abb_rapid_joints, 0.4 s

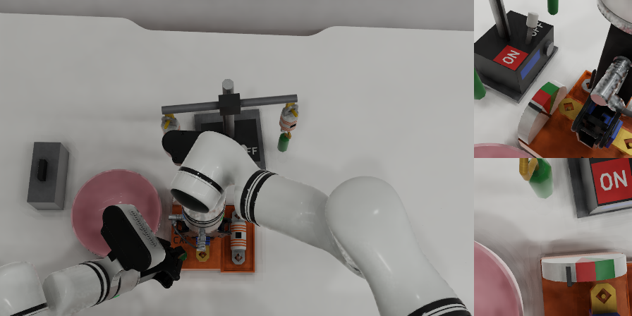R joints 89 123 -153 -37 87 62 64, 294 52 57, -1 6 -100, 2 -100 -6, 23. L joints -13 -88 150 104 -23 -33 -17, 260 92 62, 34 -46 -82, -80 -60 0, 0. Camera 103 -10 1057, 31 1 -95, 3 -100 0
T_ROB_R: MoveAbsJ [89.0,122.8,-153.0,-37.2,86.9,62.2,63.8], vmax, fine, tool0;
T_ROB_R: g_MoveTo 23.0;
T_ROB_L: MoveAbsJ [-13.2,-88.0,149.9,104.1,-22.7,-33.3,-17.5], vmax, fine, tool0;
T_ROB_L: g_MoveTo 0.0;

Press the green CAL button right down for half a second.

T_ROB_R: MoveAbsJ [88.6,124.6,-153.0,-34.0,87.1,61.4,61.8], vmax, fine, tool0;
T_ROB_R: g_MoveTo 0.0;
T_ROB_L: MoveAbsJ [-13.8,-89.7,150.3,101.2,-22.5,-31.9,-17.0], vmax, fine, tool0;
